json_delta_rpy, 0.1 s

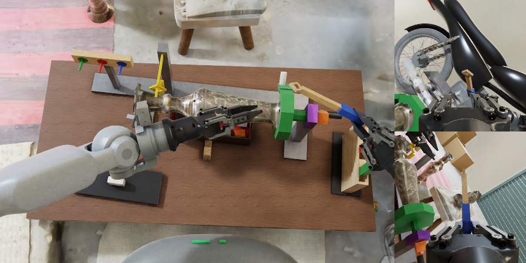R 441 -276 488, 84 49 -24, 45 -37 81, 15. L 445 -70 483, 31 -95 4, -61 -17 78, 34. Camera 135 35 1289, 31 1 -95, 4 -100 0

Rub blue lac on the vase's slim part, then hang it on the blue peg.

{"right": {"position": {"x": -14.0, "y": 17.6, "z": -9.6}, "rotation": {"roll": 4.8, "pitch": 3.7, "yaw": -0.3}, "grip": 0.00}, "left": {"grip": 0.36}}
